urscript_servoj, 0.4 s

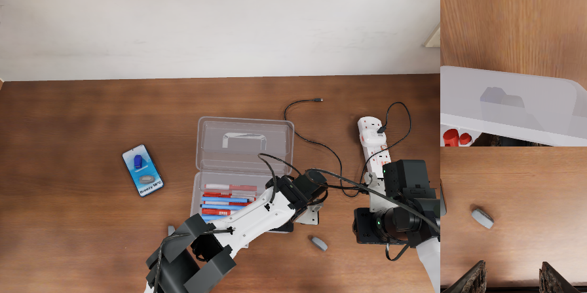R joints -3 67 62 -76 0 0, 207 -257 177, 15 0 -99, -3 -100 0, 38. L joints -54 124 91 -50 -8 41, 281 -85 38, 19 -3 -98, -98 7 -19, 15. Camera 58 47 878, 45 1 -89, 0 -100 -2
servoj([-0.0539, 1.1749, 1.0750, -1.3218, -0.0053, -0.0028]) # right
rq_move(149) # right
servoj([-0.9445, 2.1609, 1.5945, -0.8766, -0.1423, 0.7200]) # left
rq_move(212) # left

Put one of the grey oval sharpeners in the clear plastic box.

rq_move(148) # right
servoj([-0.9370, 2.1599, 1.5739, -0.9112, -0.1163, 0.7144]) # left
rq_move(255) # left
